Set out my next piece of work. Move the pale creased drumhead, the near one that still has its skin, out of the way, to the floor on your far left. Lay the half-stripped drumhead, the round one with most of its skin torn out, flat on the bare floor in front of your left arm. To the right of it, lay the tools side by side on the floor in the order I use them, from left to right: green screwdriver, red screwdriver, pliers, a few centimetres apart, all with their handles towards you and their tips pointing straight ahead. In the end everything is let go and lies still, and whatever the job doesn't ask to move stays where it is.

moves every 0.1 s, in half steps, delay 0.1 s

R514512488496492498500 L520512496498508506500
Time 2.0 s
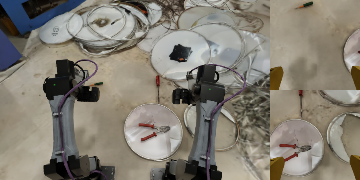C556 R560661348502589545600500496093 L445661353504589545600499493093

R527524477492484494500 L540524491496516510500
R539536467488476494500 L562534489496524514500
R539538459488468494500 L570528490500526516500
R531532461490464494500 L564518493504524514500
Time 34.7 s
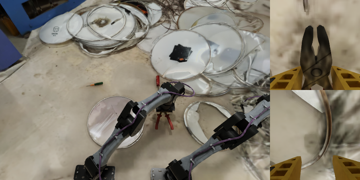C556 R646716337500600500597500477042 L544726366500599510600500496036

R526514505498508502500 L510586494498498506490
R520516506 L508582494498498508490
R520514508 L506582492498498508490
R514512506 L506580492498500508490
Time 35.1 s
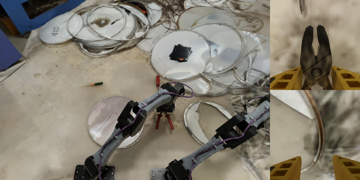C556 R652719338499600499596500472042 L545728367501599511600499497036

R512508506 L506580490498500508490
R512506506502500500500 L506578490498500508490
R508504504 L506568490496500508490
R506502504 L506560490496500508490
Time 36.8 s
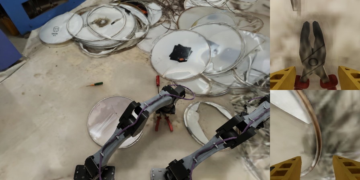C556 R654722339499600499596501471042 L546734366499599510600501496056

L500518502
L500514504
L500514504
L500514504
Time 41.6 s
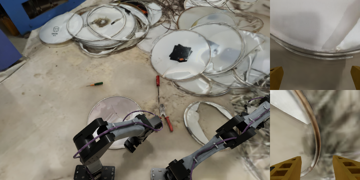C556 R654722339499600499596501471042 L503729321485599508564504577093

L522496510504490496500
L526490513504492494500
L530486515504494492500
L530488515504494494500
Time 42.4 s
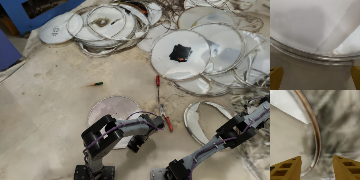C556 R654722339499600499596501471042 L506733323484598507558504582093

L514480504
L514480504
L514480504
L514480504
L514480504
L510484502
L502488498
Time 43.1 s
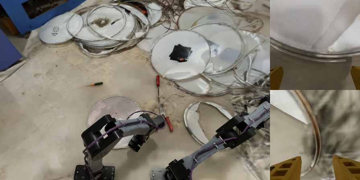C556 R654722339499600499596501471042 L507732324485599508558502582093

L498492494
L498492494
L498492494
L498492494
L498492494
L498492494
L496492494
L496492494
L496492496
L496492496
L504502500
L512512504
L516522512
L516534516
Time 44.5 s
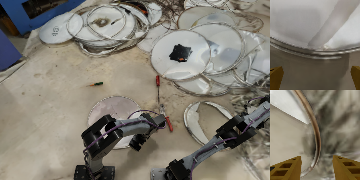C556 R654722339499600499596501471042 L509731325487599509558501582093

L503532524498496502500
L497524532
L493514536
L493512536500496496500
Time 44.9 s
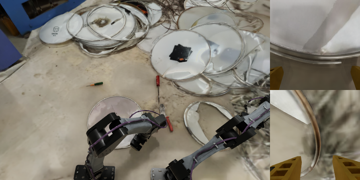C556 R654722339499600499596501471042 L509734326485599507557503582093

L495512528
L497512524
L495514524
L493514526
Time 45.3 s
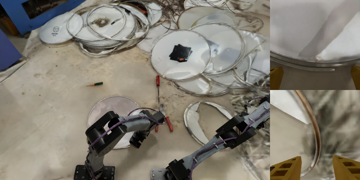C556 R654722339499600499596501471042 L508734329485599507555502584093

L493514528500500498500
L493514524
L494516522
L496516518
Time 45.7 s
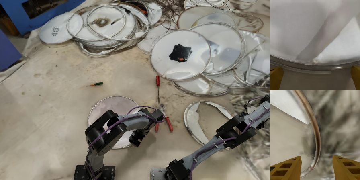C556 R654722339499600499596501471042 L507734331486599507554502584093

L496516516
L496516516
L496516516
L496516514
L496516514
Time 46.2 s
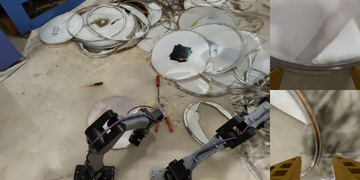C556 R654722339499600499596501471042 L507734331486599507555502584093

L496514512
L496514512
L496514512
L498514512
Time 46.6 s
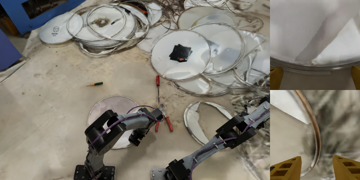C556 R654722339499600499596501471042 L507734332486599506555502583093

L498514512
L498516512
L496516510
L496514510
L496516510
L496516510
L504514502502500502500
L510514496502502502500
L514514490502504502500
L516516486
L514514488
L516514484500504500500
L520514480498506498500
L523514475498506498500
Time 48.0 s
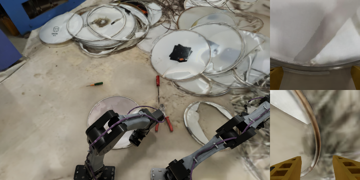C556 R654722339499600499596501471042 L508734332485599508556502583093

L523512473498506498500
L516508478
L510506484
L506506486
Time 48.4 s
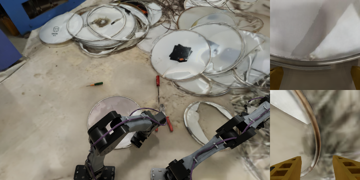C556 R654722339499600499596501471042 L510735330485598509559501581093

L506504486
L506504486
L504506486
L504506486
L504504486
L504506486
L504506486
L504504486
L504506486
L504506486
L502506488496500500500
L500506492494498502500
L490506498494494502500
L482504506494492504500
L470500517492486504500
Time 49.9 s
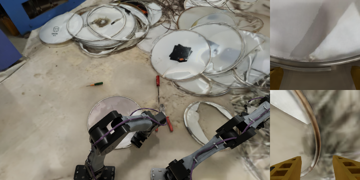C556 R654722339499600499596501471042 L510736330485598509558502581093

L457500529492482504500
L447498541492476504500
L439500549492474506500
L451500531492482506500
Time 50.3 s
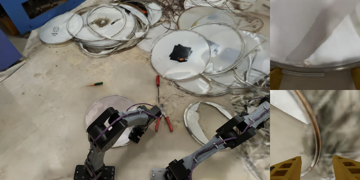C556 R654722339499600499596501471042 L505736338486599507548501588093

L447502531492482508500
L445500533490480508500
L451500525490482508500
L441500527490480508500
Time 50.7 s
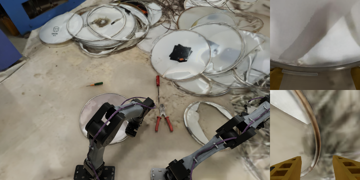C556 R654722339499600499596501471042 L499736347486599505536501593093

L433500526490478508500
L444500517490484508500
L436500521490482508500
L432502518490480508500
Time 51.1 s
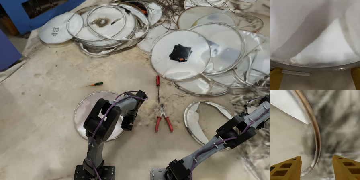C556 R654722339499600499596501471042 L492736354486599503525501597093

L444500511490486508500
L432500512490484508500
L426502512490484508500
L438502505490486508500
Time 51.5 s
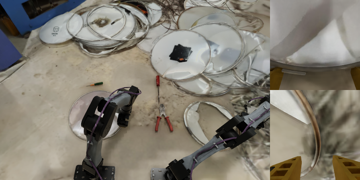C556 R654722339499600499596501471042 L484736360486599501514501599093

L428502504488486508500
L424502504488486508500
L436500499488490508500
L428500498490488508500
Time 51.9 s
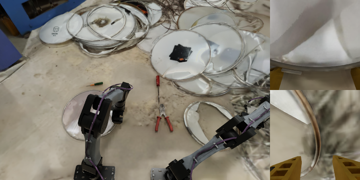C556 R654722339499600499596501471042 L476736364487599500505501600093

L422500496490490508500
L436502493488492508500
L424502492488492508500
L418502490488492508500
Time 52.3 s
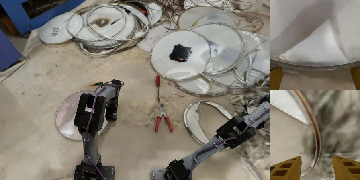C556 R654722339499600499596501471042 L464736368487599498496501600093

L434502487490494508500
L424502488490494506500
L422502488490494506500
L438502489490496506500
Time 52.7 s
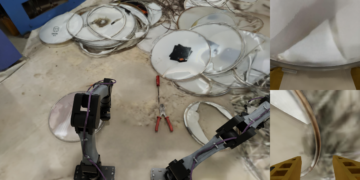C556 R654722339499600499596501471042 L454736369487599497490502600093

L428502486490494506500
L424500486490496504500
L438500485490498504500
L428500482490498504500
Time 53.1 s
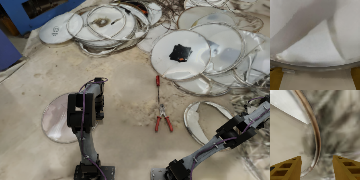C556 R654722339499600499596501471042 L445736370487599496486502599093

L426502482490498504500
L440502483490500504500
L432502480490498504500
L426502478490500504500
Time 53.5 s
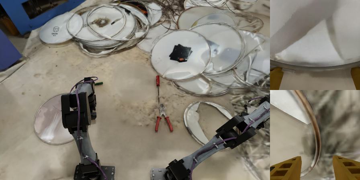C556 R654722339499600499596501471042 L433736370488599495481503598093

L440502479492500504500
L430502478492500504500
L426502478492500502500
L440502483492500502500
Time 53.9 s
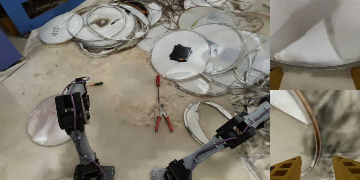C556 R654722339499600499596501471042 L424736369488599494478503598093

L432502480492500502500
L429502476492502502500
L444500479492504502500
L437500477492502502500
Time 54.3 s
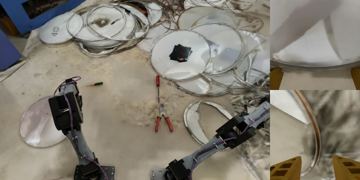C556 R654722339499600499596501471042 L412736368489599494475503597093

L431502476490502502500
L444502479492502502500
L435502475492502502500
L431502470490502500500
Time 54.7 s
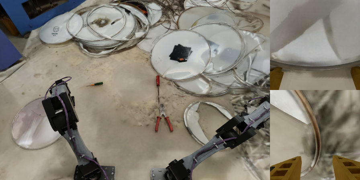C556 R654722339499600499596501471042 L402736366489599494474503596093

L445502477492502500500
L437502473492502500500
L435502471492504500500
L449502475492504500500
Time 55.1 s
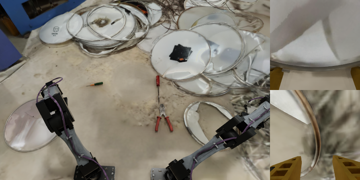C556 R654722339499600499596501471042 L392736364489599494472502596093

L439504473492502500500
L433504470490502500500
L447504477490504500500
L447482473492504500500
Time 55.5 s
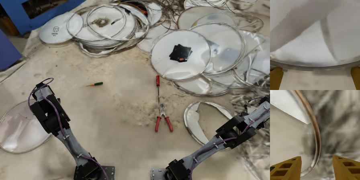C556 R654722339499600499596501471042 L381736363489599494471502596093

L451460469492504498500
L449442471492504498500
L449436469492504498500
L479462468488506494500
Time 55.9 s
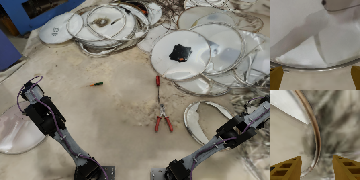C556 R654722339499600499596501471042 L370729361487599497470499595093

L505490472486506492500
L521510476484506490500
L520514482486504492500
L514510486488504494500
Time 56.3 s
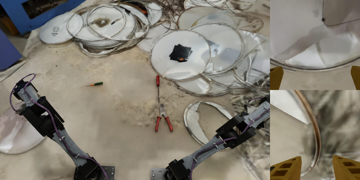C556 R654722339499600499596501471042 L367725359488599495470501596093

L512504490492504496500
L510502492492504498500
L510502492492504498500
L510502492492504498500
L510502492492504498500
L510502492492504498500
L510502492492504498500
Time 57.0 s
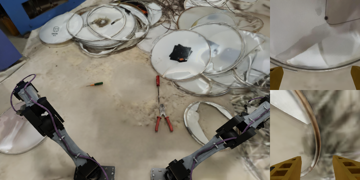C556 R654722339499600499596501471042 L368725359489599494471503596093

L508502492494502498500
L504502494
L502502498
hold
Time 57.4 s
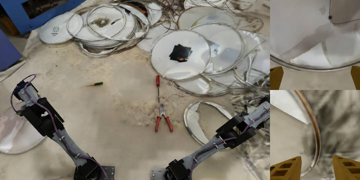C556 R654722339499600499596501471042 L368725357490599492471505596093

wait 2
L524496517502502498500
L543492531506504496500
L565484547510502496500
L581478558514500496500
L585470556516496496500
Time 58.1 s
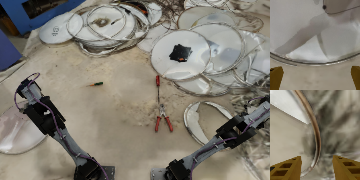C556 R654722339499600499596501471042 L373726361490599491475506597093

L583462560520494496500
L577450566526492499500
L576448568526492499500
L576448570528492497500
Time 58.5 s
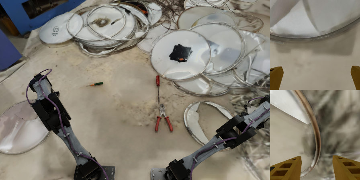C556 R654722339499600499596501471042 L385725370491599494477504597093

L576450574528492497500
L572446576530490497500
L570444580530490497500
L570442584532492497500
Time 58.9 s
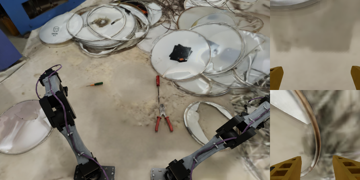C556 R654722339499600499596501471042 L396724378493600497477501597093

L570444584530492497500
L576458578526492495460
L580468576522492493460
L582482570518492488468
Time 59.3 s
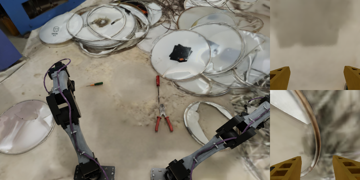C556 R654722339499600499596501471042 L404720387492600505477493597073

L582488568516492488487
L585494562512492486493
L585496560510492486500
L585490560512492486500
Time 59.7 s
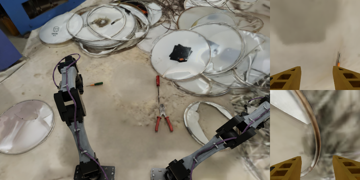C556 R654722339499600499596501471042 L417717399492599513477486596041

L587488558512492486500
L585488556510494486500
L583496556510494486500
L575504552508494486500
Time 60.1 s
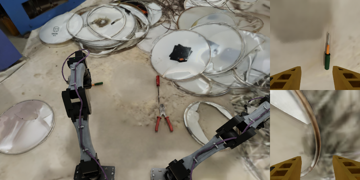C556 R654722339499600499596501471042 L427715407493598518477481595040

L567510542506494488500
L557508537506494488500
L543506525504494488500
L528510519504494490500
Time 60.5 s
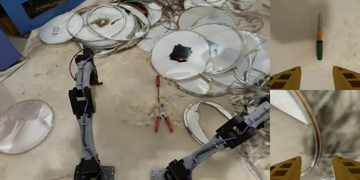C556 R654722339499600499596501471042 L436716416495597522476477594040

L518516516504494492500
L512520516504494492500
L512524520506496492500
L509524522506496494500
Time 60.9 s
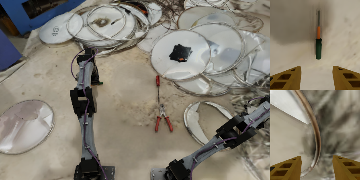C556 R654722339499600499596501471042 L437717417495597522475478594040

L509524524508496494500
L509526526508496494500
L507524528510496494500
L507520524508496494500
